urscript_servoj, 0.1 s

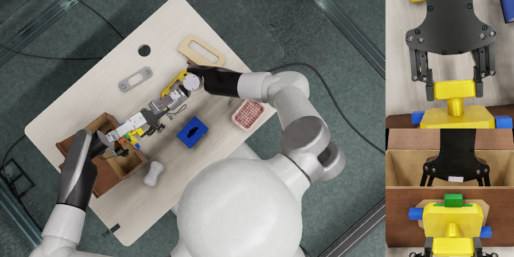R joints 31 23 -68 -54 33 -24 43, 372 61 79, 7 96 -27, 100 -8 0, 48. L joints -68 39 100 -86 -14 37 -52, 383 149 82, -3 -14 -99, -99 12 1, 69. Camera 182 -22 1421, 5 -4 -100, -67 -74 0
servoj([0.5418, 0.3970, -1.1805, -0.9386, 0.5679, -0.4273, 0.7537]) # right
rq_move(79) # right
servoj([-1.1890, 0.6736, 1.7530, -1.5062, -0.2447, 0.6457, -0.9009]) # left
rq_move(2) # left

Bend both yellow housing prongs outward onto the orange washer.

rq_move(244) # right
servoj([-1.1959, 0.6565, 1.7571, -1.4838, -0.2374, 0.6228, -0.9070]) # left
rq_move(1) # left
